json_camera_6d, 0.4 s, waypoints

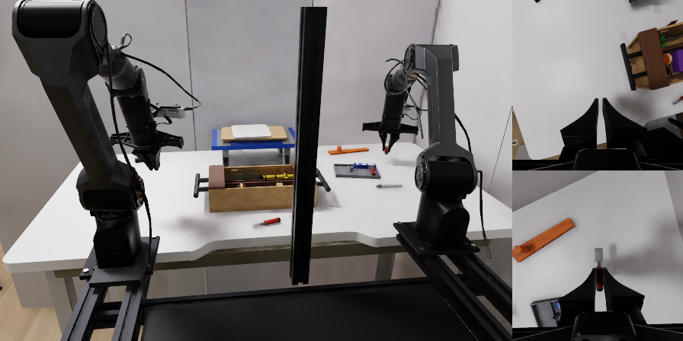R 420 -75 1227, 6 79 61, 97 10 -22, 10. L -239 -15 892, 5 73 69, 99 6 -13, 7. Camera 475, 0 -92 -40
{"right": {"position": [0.420, -0.075, 1.227], "rotation": [0.239, -0.605, 0.759, 0.969, 0.101, -0.225], "gripper": 0.010}, "left": {"position": [-0.239, -0.015, 0.892], "rotation": [0.134, -0.686, 0.715, 0.990, 0.055, -0.132], "gripper": 0.007}}

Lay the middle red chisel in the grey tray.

{"right": {"position": [0.337, -0.046, 1.119], "rotation": [0.133, -0.506, 0.852, 0.991, 0.054, -0.123], "gripper": 0.000}, "left": {"position": [-0.239, -0.015, 0.891], "rotation": [0.134, -0.687, 0.714, 0.990, 0.055, -0.133], "gripper": 0.006}}
